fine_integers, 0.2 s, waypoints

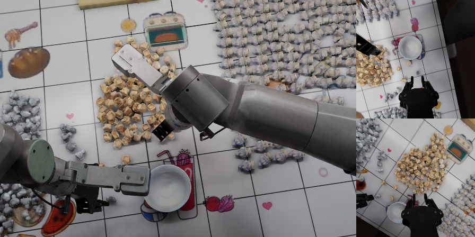R 392 51 64, 20 15 -97, 61 -79 1, 30. L 276 194 63, -6 -30 -95, -98 21 -1, 28. Camera 118 75 894, 32 -5 -95, -16 -99 0
39153,5064,6378,-28829,-9758,-3679,3041,27594,19367,6290,18097,-22487,2927,2796

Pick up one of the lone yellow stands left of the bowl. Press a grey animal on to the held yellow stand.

38076,4628,4626,-28784,-9710,-3392,2096,27438,18940,4941,18096,-22447,2838,2000
